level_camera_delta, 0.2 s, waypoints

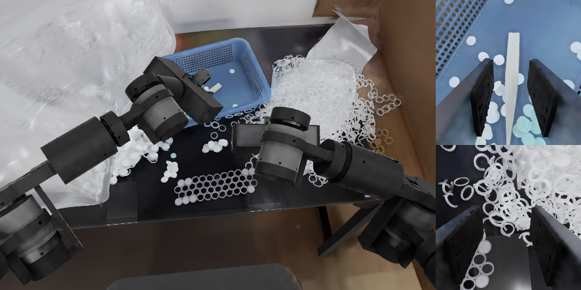R 105 817 384, 0 96 29, 100 1 -2, 36. L -34 820 533, 30 81 50, 72 15 -67, 26. Camera 868, 0 90 43, 100 0 0

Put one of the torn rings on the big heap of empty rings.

R502508500500492500500 L490480490
